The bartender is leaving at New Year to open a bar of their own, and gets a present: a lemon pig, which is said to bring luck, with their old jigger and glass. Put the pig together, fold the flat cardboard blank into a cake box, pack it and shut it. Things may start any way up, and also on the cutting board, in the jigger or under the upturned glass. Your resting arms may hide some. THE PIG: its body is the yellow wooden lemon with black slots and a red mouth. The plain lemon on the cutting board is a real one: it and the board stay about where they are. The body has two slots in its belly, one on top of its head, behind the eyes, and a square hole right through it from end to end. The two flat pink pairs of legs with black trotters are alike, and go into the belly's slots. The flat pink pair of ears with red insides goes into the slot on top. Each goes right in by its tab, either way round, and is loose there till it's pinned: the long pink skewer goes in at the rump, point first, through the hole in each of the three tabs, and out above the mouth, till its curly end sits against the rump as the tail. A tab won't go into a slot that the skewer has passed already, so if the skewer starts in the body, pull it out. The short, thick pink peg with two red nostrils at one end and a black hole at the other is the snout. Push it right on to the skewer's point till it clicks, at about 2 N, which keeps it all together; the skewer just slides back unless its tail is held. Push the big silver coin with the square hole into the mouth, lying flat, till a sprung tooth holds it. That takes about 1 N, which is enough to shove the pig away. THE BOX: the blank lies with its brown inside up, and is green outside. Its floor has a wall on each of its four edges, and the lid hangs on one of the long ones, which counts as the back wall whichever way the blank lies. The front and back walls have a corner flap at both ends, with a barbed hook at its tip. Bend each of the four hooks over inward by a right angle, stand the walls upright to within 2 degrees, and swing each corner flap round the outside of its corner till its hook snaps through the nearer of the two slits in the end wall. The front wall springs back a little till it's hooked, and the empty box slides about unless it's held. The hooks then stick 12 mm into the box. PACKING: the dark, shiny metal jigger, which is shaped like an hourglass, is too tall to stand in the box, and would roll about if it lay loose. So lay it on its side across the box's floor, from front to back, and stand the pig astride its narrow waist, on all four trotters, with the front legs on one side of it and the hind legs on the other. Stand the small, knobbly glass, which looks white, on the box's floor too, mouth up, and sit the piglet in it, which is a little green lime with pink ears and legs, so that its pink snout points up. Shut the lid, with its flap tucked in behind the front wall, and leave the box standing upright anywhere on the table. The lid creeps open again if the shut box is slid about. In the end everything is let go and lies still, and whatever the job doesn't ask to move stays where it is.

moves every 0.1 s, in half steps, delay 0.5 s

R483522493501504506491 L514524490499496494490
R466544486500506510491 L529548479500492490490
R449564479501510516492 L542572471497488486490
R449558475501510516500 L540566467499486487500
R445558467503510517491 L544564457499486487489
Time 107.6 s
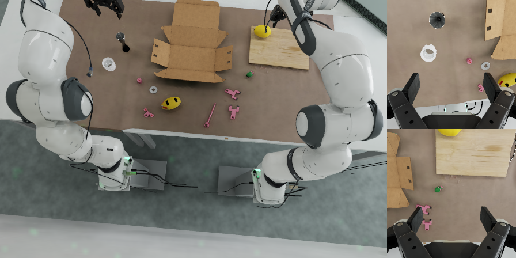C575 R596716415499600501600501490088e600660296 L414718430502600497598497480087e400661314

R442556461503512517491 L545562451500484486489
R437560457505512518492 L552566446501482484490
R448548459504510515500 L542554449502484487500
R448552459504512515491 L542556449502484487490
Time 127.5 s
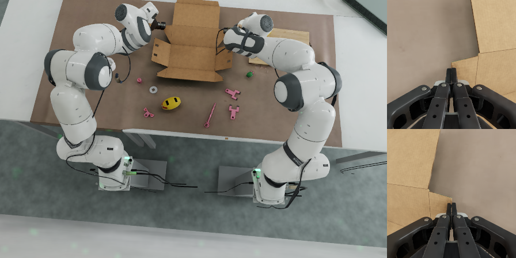C575 R548786462469582548595531508003e592682333 L461785471537583543592472475003e409680347

R494494520503526453497 L498490511508472549497
R492494526506526453497 L498492521509472550497
R493490532506520466497 L498490528509480540497
R494486534510512478497 L497488532511486527497
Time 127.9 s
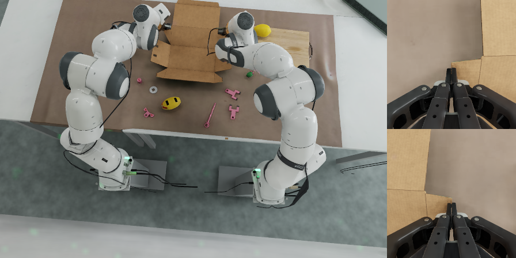C575 R548785459495588547600508495003e575682327 L462785469512588547599494486003e423679341

R494484534512506489497 L495484533510492517497
R494480527511504495497 L494482527508494513497
R493480522509502497497 L494480523507496512497
R494480520509502497497 L495480518507496512497
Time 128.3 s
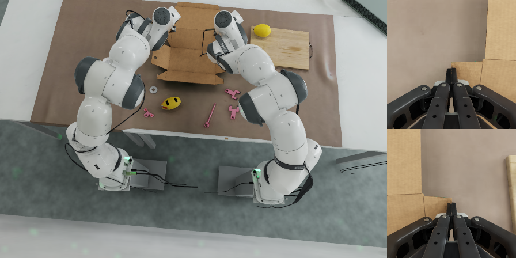C575 R548786457520589542598485484003e564685324 L462785466488588547599514498003e434680336

R494484515509502497497 L497484515506496509497
R498490511507502497497 L499492509503498507497
R498498506 L498498503
R498500503
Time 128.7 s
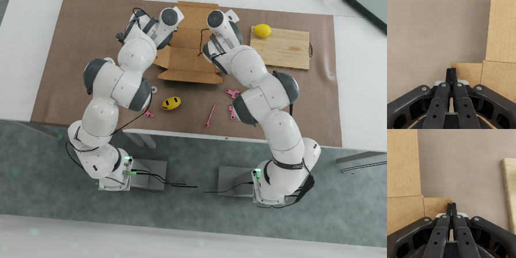C575 R547786459527587542596480481003e560689325 L462786468482586548598519501003e439683335

hold
hold
hold
hold
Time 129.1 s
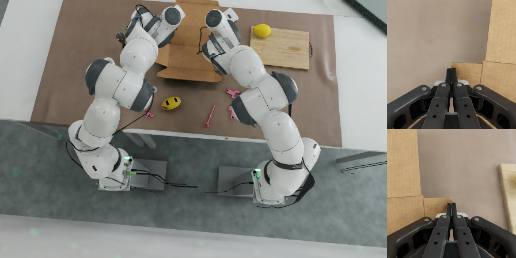C575 R547784461528585544595479479003e559690325 L462783470478584550597523503003e440684335

R500500500500498500519 L499500497500500500519
R500500500500498500519 L499500497500500500519
R500500500500498500519 L499500497500500500519
R501502498499500502506 L501500498498500499507
R502504497
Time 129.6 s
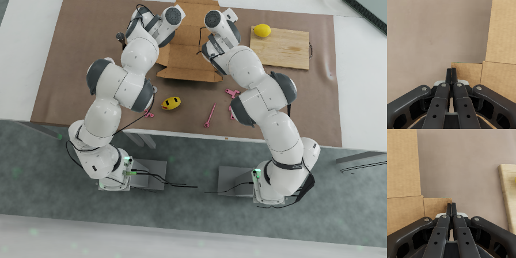C575 R547784461529585545595479478003e559690325 L462783470478584550597524503003e441685335

R502504497
R502504497
R502504497
R502504497
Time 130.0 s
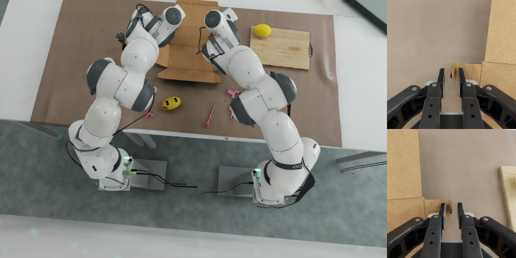C575 R546784462528584545596479479022e559690325 L461784470477584550597524503022e441685336

R502504497
R501504496
R489476480 L510472482
R478448465 L516446465
R469422450 L523422448
R466402436 L524408436
R480420440 L507402440500502486500
R495448451 L490406444496502471500
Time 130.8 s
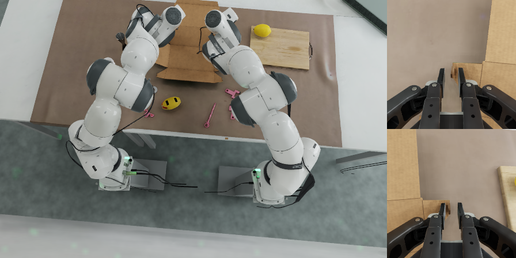C575 R547784462529584545595479479022e559690325 L461783470477584550597524503022e441684335

R506478466 L476430454494504469500
R520498460497500512500 L464434449490506462500
R525508452495496528500 L468436444490510454500
R520504453497496529500 L482456452493510461500
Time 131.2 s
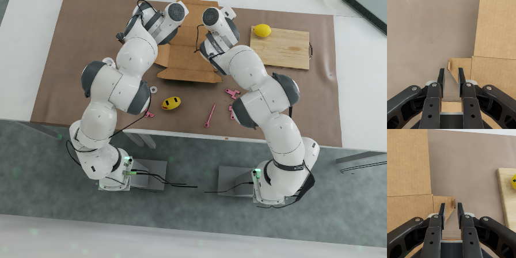C575 R542775459527584546596480480022e559686322 L466773466478584550597524503022e438680331

R521500441495492540500 L475464441493512457500
R516496431492490548500 L469470428494512452500
R513496424490488554500 L458482416493512447500
R518492420492486555500 L443488406493512447500
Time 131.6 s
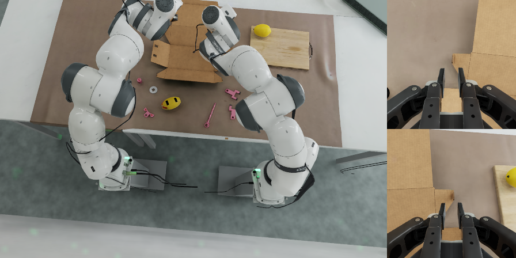C575 R542772455525585546596482480022e562682318 L464759462490587548599510503022e427671325

R515488432495488543500 L453492417497508459500
R513486431495488543500 L452502414498508457500
R510490429494488547500 L455512414496508453500
R505490443497490537500 L465514435499506463500
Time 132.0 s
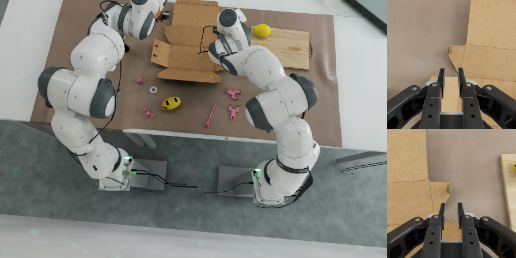C575 R545775451509589544598500482022e570676316 L460753456510589544599489499022e415665320

R512490443498490538500 L457530439499504463500
R513490439498492542500 L460542441498504457500
R513492431496488548500 L465564445495506451500
R518492428494486552500 L468580447493508449500
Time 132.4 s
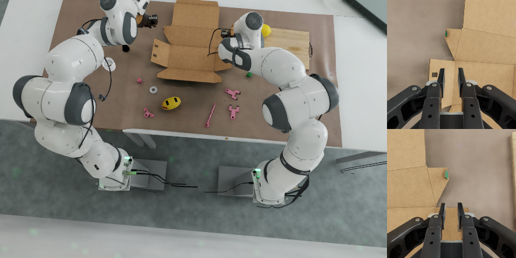C575 R549775443485590541596523486022e581670314 L453751446532586539594466496022e402661313

R511486442496488538500 L477562463496506463500
R504484447497490539500 L481570478495502468500
R497486447498490542500 L486580488495502468500
R492488451498490538500 L486584495496500473500
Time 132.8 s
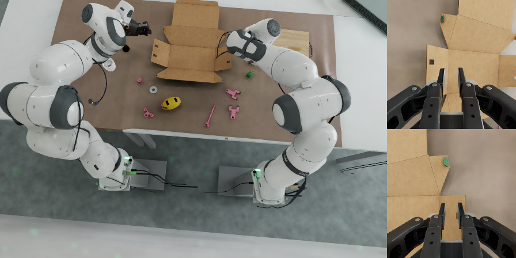C575 R551776437465585539590542489022e587668312 L447755438551578535585447494022e395660310

R501494452499490540500 L477602499495500475500
R502496455500490543500 L473610501494500474500
R498496460500490539500 L471600504496500478500
R503508463500490543500 L467580514497498491500
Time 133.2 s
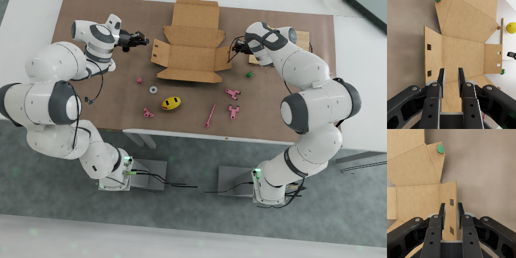C575 R555778431446577534580559491022e592666310 L445763431571564530568427493022e394661312

R503520468498490549500 L472554520
R500520478498492538500 L485528521502496504500
R501516491500496524500 L489512519503494502500
R493504503501498513500 L487508515503494502500
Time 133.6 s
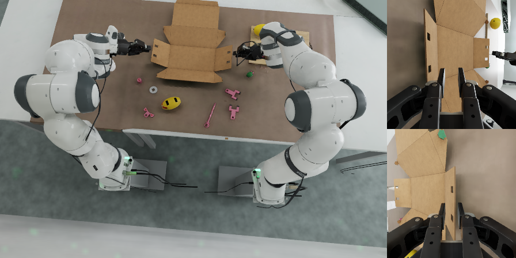C575 R556779424431566530567573493022e596666311 L446773428583549525552415493022e405664321

R486488507504498508500 L484510513503494502500
R483482510505498506500 L485512511502494504500
R486482510505498506500 L488512507
R487486508504498505500 L510522510
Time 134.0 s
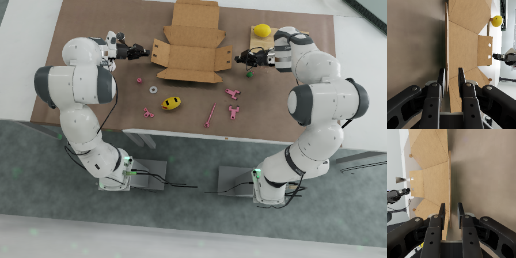C575 R558782419419552526553585493022e599668314 L444780428585547523550413494022e413668328

R492492504 L532530510
R496498502 L532526507
R484510506 L534528511
R476516507 L530524513
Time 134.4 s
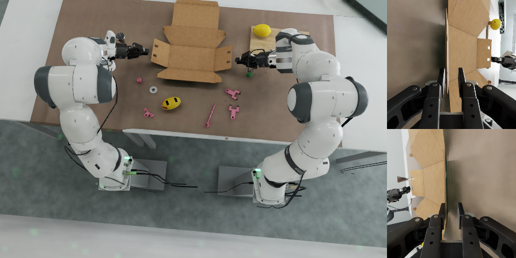C575 R558783419417550526550586494022e599669316 L443780430585547525549413494022e413668329

R469522510 L530520516
R477524509 L523516513
R482526512 L512510511
R488524514 L503504507
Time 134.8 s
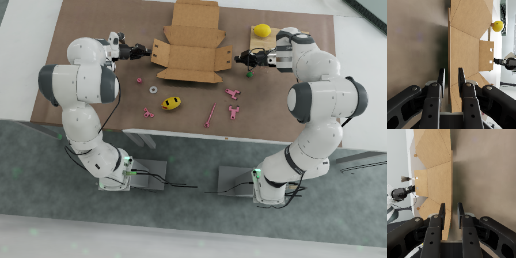C575 R557781419416548526549587495022e599669316 L446783431584547526550413495022e416669330

R488524514 L499500504
R487522513 L499496504
R487522513 L499496504
R487522513 L499496504
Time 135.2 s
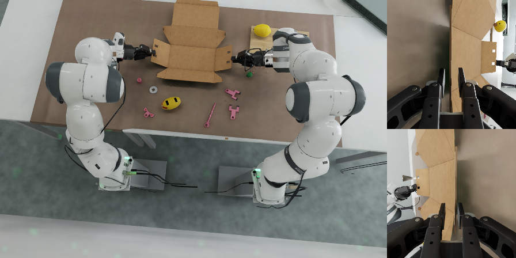C575 R553782420415547525547588496022e598669317 L451786432584547526550414495022e419671332

R490520510
R496518509
R502516508
R504514508
